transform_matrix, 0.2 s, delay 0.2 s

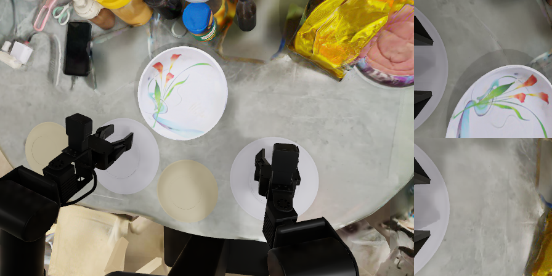R 235 -252 47, 50 -4 -86, -8 -100 -1, 57. L 294 171 58, 46 -18 -87, -37 -93 0, 57. Camera 303 -205 712, -3 19 -98, -1 -98 -19
right matrix: 0.861 -0.085 0.502 0.235 -0.076 -0.996 -0.037 -0.252 0.503 -0.007 -0.864 0.047; gripper: 0.057
left matrix: 0.808 -0.366 0.462 0.294 -0.319 -0.931 -0.180 0.171 0.496 -0.002 -0.869 0.058; gripper: 0.057

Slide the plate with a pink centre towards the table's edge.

right matrix: 0.863 -0.076 0.500 0.233 -0.066 -0.997 -0.038 -0.253 0.501 0.000 -0.865 0.038; gripper: 0.056
left matrix: 0.808 -0.365 0.463 0.294 -0.318 -0.931 -0.180 0.171 0.496 -0.002 -0.868 0.058; gripper: 0.056
